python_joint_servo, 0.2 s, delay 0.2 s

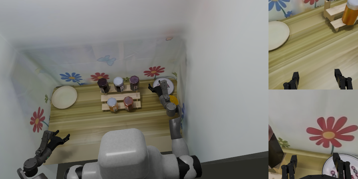R joints 0 12 0 -102 9 30 11, 565 -202 211, 93 24 -29, 25 -97 -1, 72. L joints 44 19 -59 -120 -15 28 -69, 261 430 208, 76 -32 -56, -39 -92 0, 72. Camera -5 -27 1267, 45 -2 -89, -8 -100 -2
right.servo_j([0.000, 0.202, -0.005, -1.783, 0.164, 0.520, 0.196])
right.gripper.move(0.072)
left.servo_j([0.766, 0.323, -1.033, -2.100, -0.255, 0.492, -1.206])
left.gripper.move(0.072)

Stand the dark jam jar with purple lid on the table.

right.servo_j([0.164, 0.459, -0.060, -1.752, 0.263, 0.639, 0.599])
